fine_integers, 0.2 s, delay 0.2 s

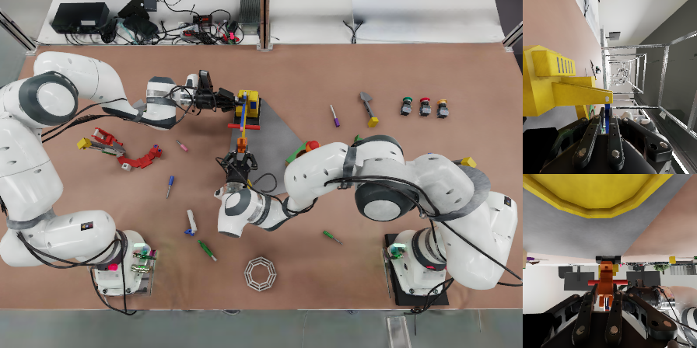R 369 101 109, 97 -8 -23, 8 100 0, 30. L 530 98 179, -7 -100 -2, -2 -2 100, 9. Camera -83 20 1058, 34 0 -94, 0 -100 0
36947,10085,10868,697,17989,-575,3046,53009,9831,17925,15919,-742,-375,909

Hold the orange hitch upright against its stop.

37784,9955,11812,775,20265,-473,0,53021,9824,17812,15670,-892,-352,42
